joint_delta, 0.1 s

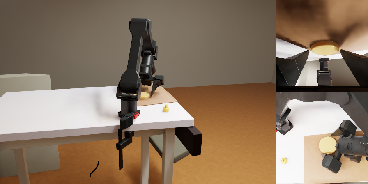R joints 20 126 80 -87 0 0, 210 77 23, -64 -23 -73, 34 -94 0, 86. Camera -785 -574 447, 78 53 -33, 56 -83 0

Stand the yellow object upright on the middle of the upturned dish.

hold
